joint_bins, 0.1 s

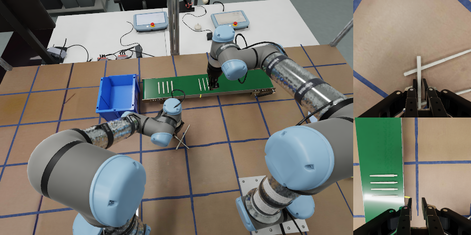R joints 98 -76 94 -110 -91 99, 563 -166 197, 0 0 -100, -100 0 0, 22. L joints -116 -109 -122 -39 92 -66, 386 49 17, 2 3 -100, 65 -76 -1, 16. Camera 9 54 946, 46 -3 -89, -10 -100 -2

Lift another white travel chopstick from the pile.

128 128 128 128 128 128 63 128 128 128 128 128 128 0
